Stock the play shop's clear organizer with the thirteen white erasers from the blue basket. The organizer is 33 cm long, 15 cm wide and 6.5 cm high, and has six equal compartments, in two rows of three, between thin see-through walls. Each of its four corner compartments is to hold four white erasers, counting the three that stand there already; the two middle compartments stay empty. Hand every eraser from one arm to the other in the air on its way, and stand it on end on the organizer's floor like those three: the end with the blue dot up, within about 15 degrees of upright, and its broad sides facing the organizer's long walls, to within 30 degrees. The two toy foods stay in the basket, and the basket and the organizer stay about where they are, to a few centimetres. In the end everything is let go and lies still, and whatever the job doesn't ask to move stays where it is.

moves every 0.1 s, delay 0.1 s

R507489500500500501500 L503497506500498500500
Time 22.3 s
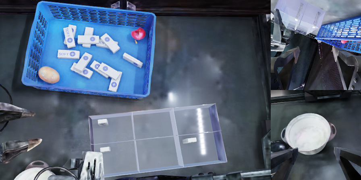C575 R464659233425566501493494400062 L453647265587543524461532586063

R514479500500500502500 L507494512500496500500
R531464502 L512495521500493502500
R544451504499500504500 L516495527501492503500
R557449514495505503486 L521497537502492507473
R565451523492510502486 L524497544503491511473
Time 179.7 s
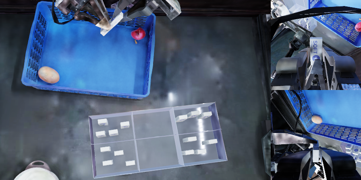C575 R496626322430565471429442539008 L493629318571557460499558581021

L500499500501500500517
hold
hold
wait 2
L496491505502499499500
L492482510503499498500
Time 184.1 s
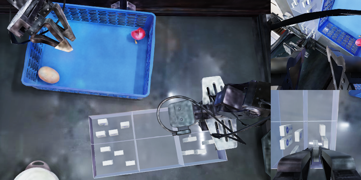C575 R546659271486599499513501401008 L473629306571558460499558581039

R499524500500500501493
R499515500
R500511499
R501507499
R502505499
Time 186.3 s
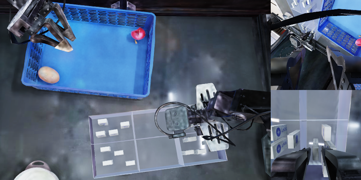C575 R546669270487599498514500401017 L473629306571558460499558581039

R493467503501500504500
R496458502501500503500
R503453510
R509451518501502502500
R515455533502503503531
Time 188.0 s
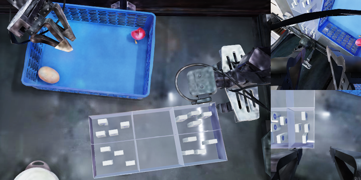C575 R553646284486599499513501401047 L473629306571558460499558581039

hold
hold
hold
hold
hold
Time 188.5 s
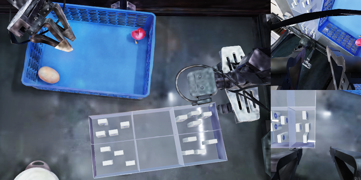C575 R553647283486599499514501401047 L473629306571558460499558581039

hold
hold
hold
hold
hold
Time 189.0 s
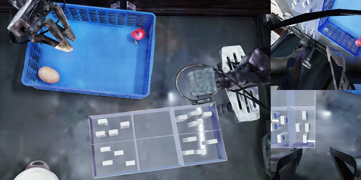C575 R553647283486599499513501401047 L473629306571558460499558581039

hold
hold
hold
hold
hold
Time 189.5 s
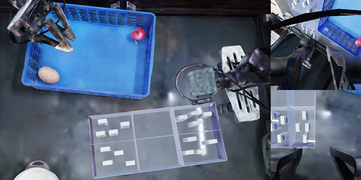C575 R553647283486599499513501401047 L473629306571558460499558581039

done
